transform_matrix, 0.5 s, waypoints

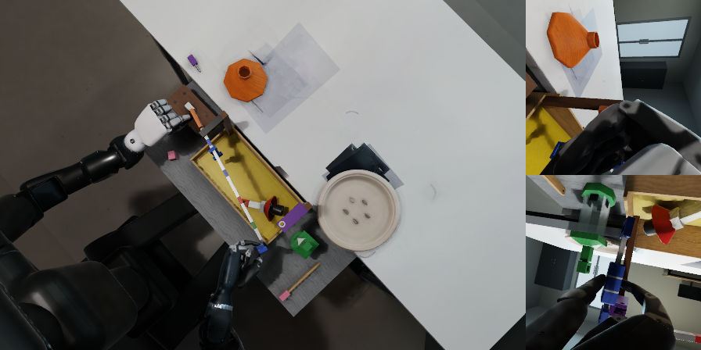R 383 -125 94, 89 -16 -43, 8 98 -20, 15, tips -9 88 177, -15 126 187, -23 87 125, -40 84 125, -57 84 116. L 447 228 146, 91 -34 -22, 20 -11 97, 0, tips 21 106 166, 22 136 171, 26 104 118, 46 107 114, 62 108 107. Camera 437 -63 1102, 6 8 -100, 80 -61 0
right matrix: -0.448 0.078 0.891 0.383 -0.147 0.976 -0.159 -0.125 -0.882 -0.202 -0.426 0.094; gripper: 0.015; thumb: -0.009 0.088 0.177; index: -0.015 0.126 0.187; middle: -0.023 0.087 0.125; ring: -0.040 0.084 0.125; little: -0.057 0.084 0.116
left matrix: 0.359 0.196 0.912 0.447 0.933 -0.109 -0.343 0.228 0.032 0.974 -0.222 0.146; gripper: 0.000; thumb: 0.021 0.106 0.166; index: 0.022 0.136 0.171; middle: 0.026 0.104 0.118; ring: 0.046 0.107 0.114; little: 0.062 0.108 0.107

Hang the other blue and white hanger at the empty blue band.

right matrix: -0.369 0.057 0.928 0.394 -0.221 0.964 -0.147 -0.130 -0.903 -0.260 -0.343 0.103; gripper: 0.000; thumb: -0.009 0.088 0.178
left matrix: 0.359 0.197 0.912 0.449 0.933 -0.103 -0.345 0.228 0.026 0.975 -0.221 0.147; thumb: 0.021 0.105 0.167
